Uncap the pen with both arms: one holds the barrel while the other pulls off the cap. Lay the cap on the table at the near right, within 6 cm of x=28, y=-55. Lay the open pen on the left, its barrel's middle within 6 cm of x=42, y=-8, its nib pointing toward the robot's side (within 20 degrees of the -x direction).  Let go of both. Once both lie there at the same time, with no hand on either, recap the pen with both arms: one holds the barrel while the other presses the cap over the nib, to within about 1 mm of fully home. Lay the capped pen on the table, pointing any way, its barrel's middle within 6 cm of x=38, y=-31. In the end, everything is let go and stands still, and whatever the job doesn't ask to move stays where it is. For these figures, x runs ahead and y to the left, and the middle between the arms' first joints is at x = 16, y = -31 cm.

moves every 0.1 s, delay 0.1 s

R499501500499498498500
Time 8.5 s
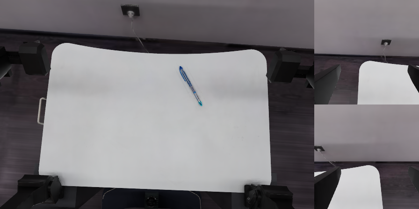C581 R577622297501569572600503495087 L420623302499568573600503499087

R497502500499496496500
R493505499497491491500
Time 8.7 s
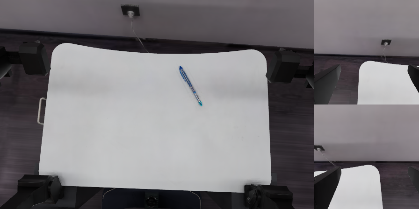C581 R577622297501570571600502497087 L420623302499568573600503499087

R491508498495486486500
R487512498493479481500
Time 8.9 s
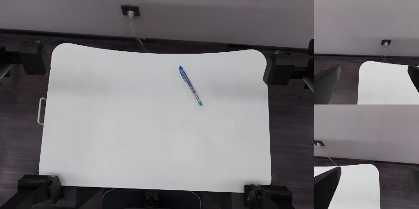C581 R575623297500572570600495505087 L420623302499568573600503499087

R484514498493475477500
R480518497491468473500
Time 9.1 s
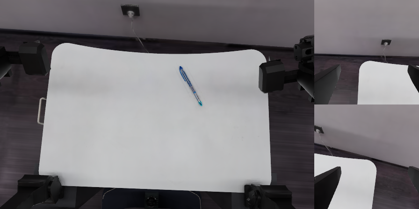C581 R572626296499575566596483521087 L420623302499568573600503499087

R477520496490462470500
R475522496489457468492
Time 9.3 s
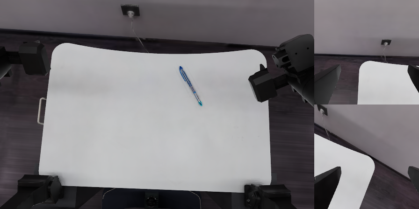C581 R568630295499580560584467544087 L420623302499568573600503499087

R473523496489454468492
R473523496490452469493
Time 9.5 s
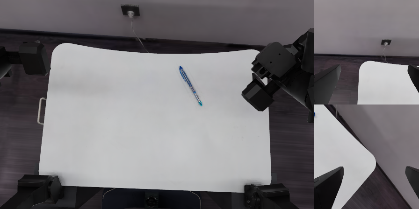C581 R562635294499585553557457570078 L420623302499568573600503499087

R473522496490450471500
R473523496490449474491
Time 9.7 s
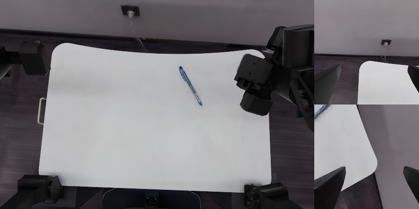C581 R557640293499589546520455587072 L420623302499568573600503499087

R473523496490448476500
R473523496491447478492
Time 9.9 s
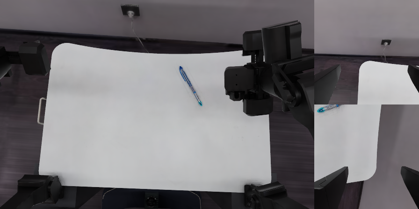C581 R552645292499592539480462590065 L420623302499568573600503499087

R473522495491447479500
R473522495490446482490
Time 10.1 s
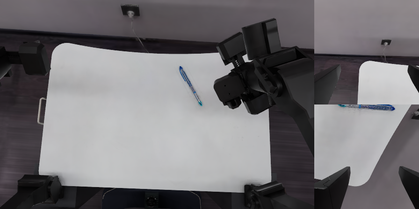C581 R547650291499595532443473578060 L420623302499568573600503499087

R473522496490445484500
R474522496490447487491
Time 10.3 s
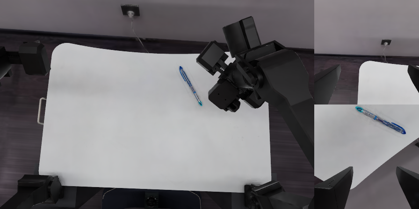C581 R542654290500597524416487553052 L420623302499568573600503499087

R475520496491449489500
R479517497492457492500
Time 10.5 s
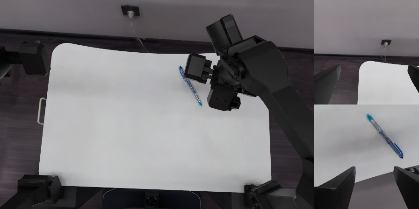C581 R537659289500599517402497518046 L420623302499568573600503499087

R481515497493463495500
R486512498494471497500
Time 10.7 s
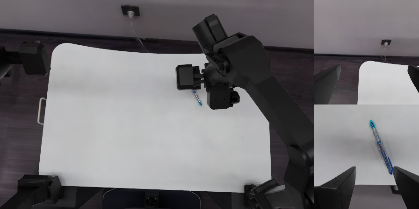C581 R534662288500599511401501489047 L420623302499568573600503499087

R489509499495477497500
R493504499498485498500
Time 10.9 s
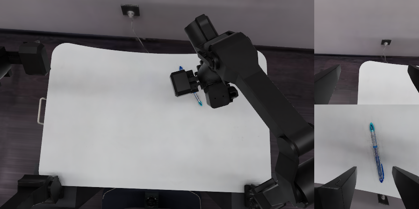C581 R531664288500600506405502470045 L420623302499568573600503499087

R496503499499492499500
R498501499499496500500
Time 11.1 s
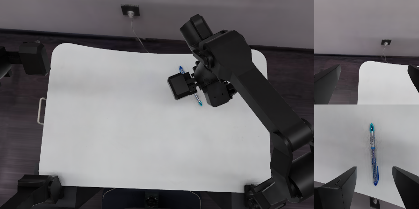C581 R530665288500600505408502461045 L420623302499568573600503499087

hold
hold
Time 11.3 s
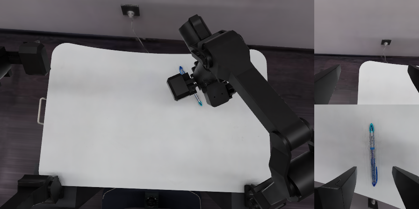C581 R529666288500600504408502460045 L420623302499568573600503499087

hold
hold
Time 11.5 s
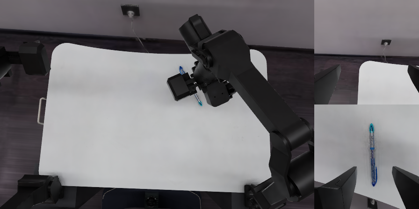C581 R529665288500600504409502459045 L420623302499568573600503499087

R497500505500500500494
R494501511500500500494
R489511519500499500493
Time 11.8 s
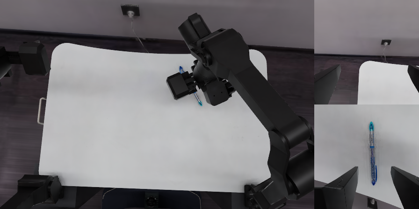C581 R529666289500600504409502459039 L420623302499568573600503499087

R486521524500498500500
R486529525
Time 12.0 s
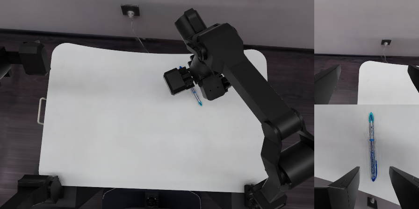C581 R527668293500600504409502459034 L420623302499568573600503499087

R487533523501498500500
R491533515
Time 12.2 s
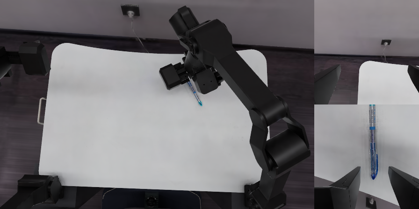C581 R524675298500600504409502458035 L420623302499568573600503499087

R495532507
R499523502
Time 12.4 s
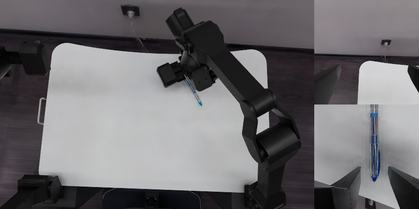C581 R522681301500600505410502457034 L420623302499568573600503499087

R500514501
R500506501
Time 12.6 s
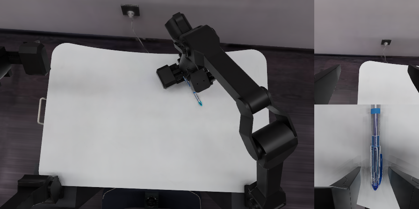C581 R522685301500600504410502457034 L420623302499568573600503499087

R500505500
R501504500
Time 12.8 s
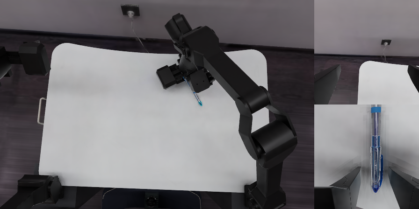C581 R522687301500600505410502457034 L420623302499568573600503499087

R500503499
hold
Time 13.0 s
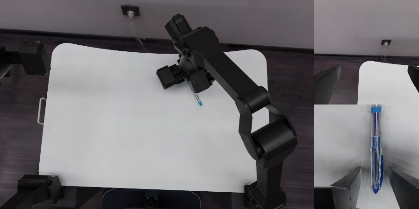C581 R522687301500600505410502457034 L420623302499568573600503499087

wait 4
R501501500
R501500500
R500499500499500500492
R500499500499500500492
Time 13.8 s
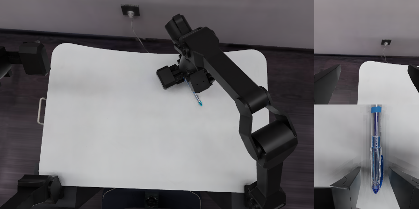C581 R522687301500600505410502457031 L420623302499568573600503499087

R500499500500500500473
R499499500501500500477
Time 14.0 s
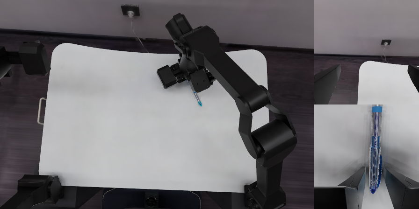C581 R523687301500600504410502457019 L420623302499568573600503499087

R500500500500500500486
R499500500500500500489
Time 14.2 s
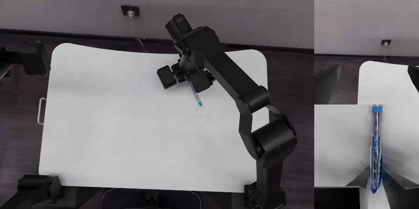C581 R523687301500600504410502457012 L420623302499568573600503499087

R500499500500500500489
R500500500500500500489
R500498500
R500495499
R499490499
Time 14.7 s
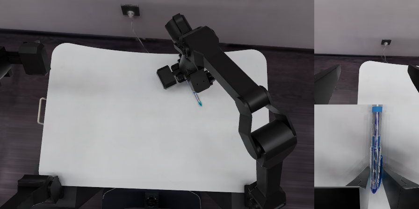C581 R523687301500600504410502457012 L420623302499568573600503499087

R499486499500502501490
R497482495500509502490
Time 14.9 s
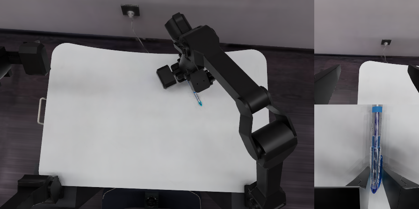C581 R522685301500600505410502457012 L420623302499568573600503499087

R497482491499515502490
R494483486498525502490 L503502498500500498500
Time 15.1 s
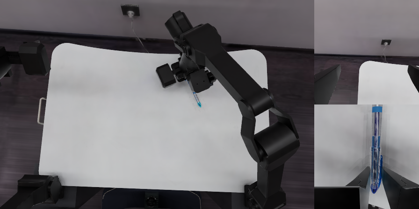C581 R522681299500600504407501464012 L420623302499568573600503499087

R492484482497532503490 L506503497501499495500
R490486478496543503490 L517509491502498487500
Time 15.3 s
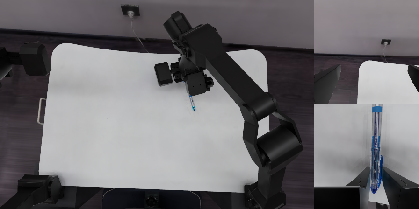C581 R520678296499600503402500482012 L420624302499569573600502499087

R488488475494549504490 L525513486503497481500
R488488474493553503490 L536520479501496473485
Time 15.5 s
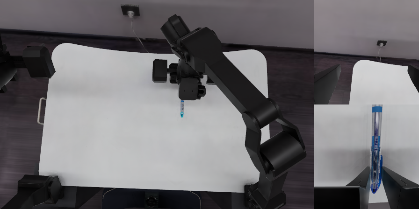C581 R518676292498600500401498513012 L424626299504567574600493501087

R488487473492555503490 L544524475500496467485
R488487474492556502490 L550526472498497463486
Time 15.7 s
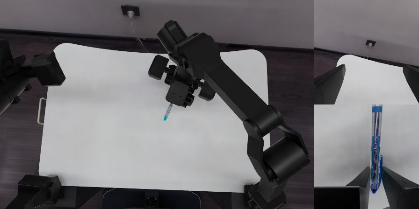C581 R515673286497600497412499548012 L432630295514565575596474505071

R488488474491556501490 L551526471496498463493
R488488474490555500490 L551526470493498464485
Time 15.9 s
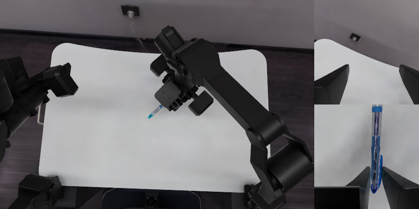C581 R512671281495600493438502578012 L442636289527561575587451508060

R489487473489555500490 L550527470490499464494
R489487473488554499490 L550526470488501466489
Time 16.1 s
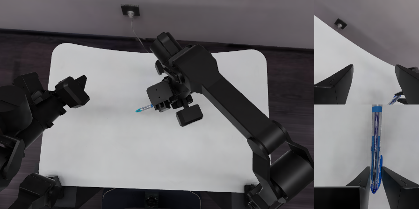C581 R509669276492599489472509596012 L452641283540556572572432513049

R489488474487554498490 L550526471486501467500
R490489477488549498490 L548525478487502474500
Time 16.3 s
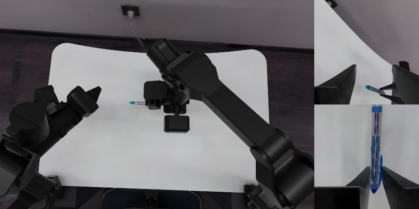C581 R507666271489598484510517598012 L462647277552552568554419521042

R491490480489544497490 L544524485489501481500
R493493485491534497490 L538521497494501489500
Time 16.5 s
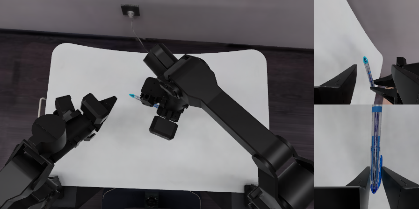C581 R504664267485597481542523588012 L472652272561548563540413528043

R494494489493527498490 L534519506497500495500
R497496494496517499490 L526516515
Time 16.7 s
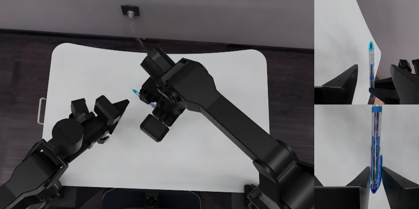C581 R503663264484596479562527574012 L479657272564547562535412531042

R499497497497510499490 L522512517
R500498499499504500490 L517509517
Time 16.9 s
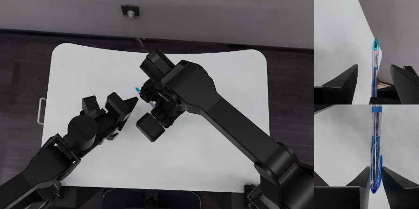C581 R502663263482596478570528566012 L484660275563547562534412532042

L515508514
L509505508
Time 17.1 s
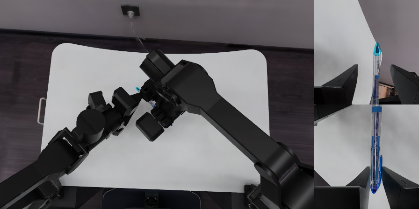C581 R502662263482596478571528565012 L487662278563547562534412532042

L504501503
hold
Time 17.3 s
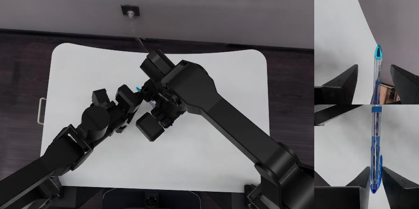C581 R502662263482596478571528565012 L489663280563547562534412532042

hold
hold
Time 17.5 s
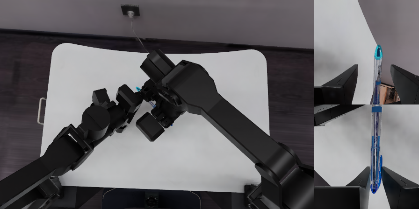C581 R502662263482596478571528565012 L489663280563547562534411532042

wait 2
L501500501500501500492
L502499501500501500492
L503498502500501500489
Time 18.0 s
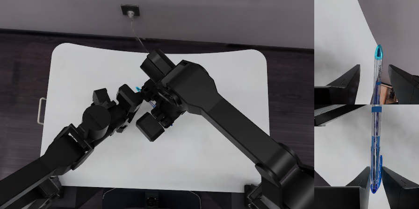C581 R502662263482596478571528565012 L489663280564547561534412532034

L503498502500500500493
L502499501500500500473
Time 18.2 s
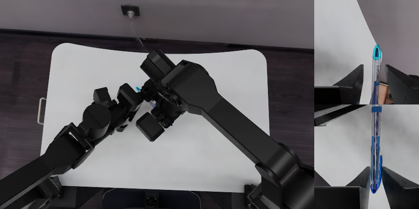C581 R502662263482596478571528565012 L490662280564547561534412531024

L500501500500500500479
L500500500501500500488
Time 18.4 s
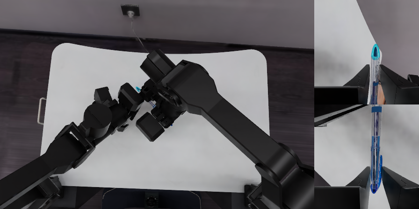C581 R502662263482596478571528565012 L490662280564547561535412531010

L500501500500500500494
L500500500500500500494
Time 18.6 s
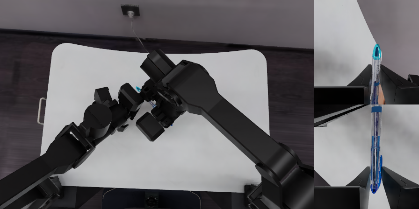C581 R502662263482596478571528565012 L490663280564547561535412531007

L500499500500500500494
R502500497
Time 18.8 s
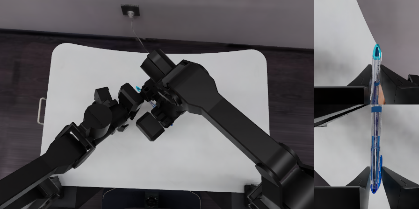C581 R502662263482596479571528565012 L490663280564547561535412531007

R505501495
R511501488
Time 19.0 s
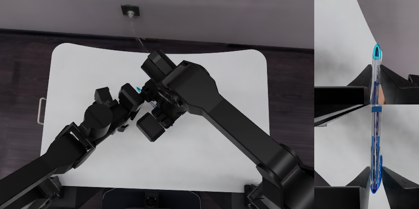C581 R503662263481596479571528565012 L491663280565547560535412531007

R516501483
R519501480
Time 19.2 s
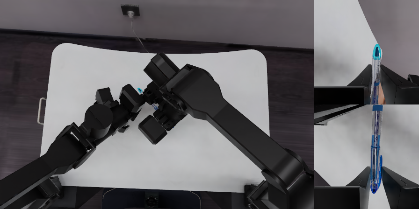C581 R504662261480596480570528565012 L492662279566547559535412531007

R522501478 L495501504
R522500481500501499490
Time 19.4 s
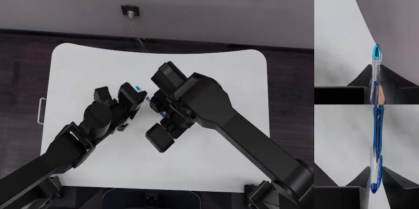C581 R509662256482596478571528565012 L490662281564547562535412531007

R525501480 L499500499
R534501482503503497490 L490500501499501507494
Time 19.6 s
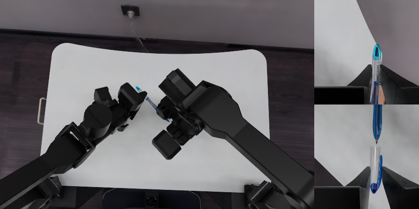C581 R513662252482596478571528565012 L490663281564547561535412531007

R542502484505504495490 L481501502498501515494
R547509486506506493490 L466501504495504527494
